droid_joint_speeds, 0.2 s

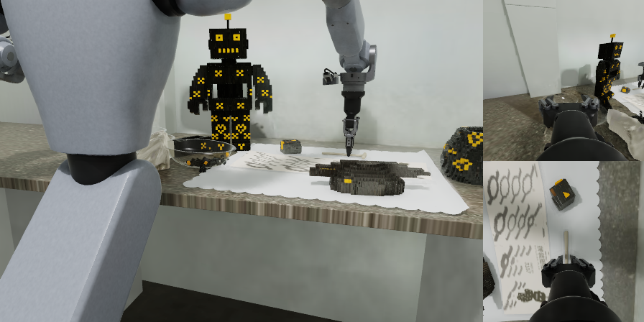R joints -136 -61 43 47 63 5 -62, 588 -454 17, 0 0 -100, 99 -11 0, 24. L joints 100 -62 -73 -135 -40 35 22, 416 330 221, 92 -26 -29, -27 -96 -1, 90. Camera -607 -448 270, 93 27 -24, 28 -96 0

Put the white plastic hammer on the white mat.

[0.24, 0.04, -0.04, 0.15, -0.03, -0.02, -0.08, 0.69, 0.00, 0.00, 0.00, 0.00, 0.00, 0.00, 0.00, 0.00]
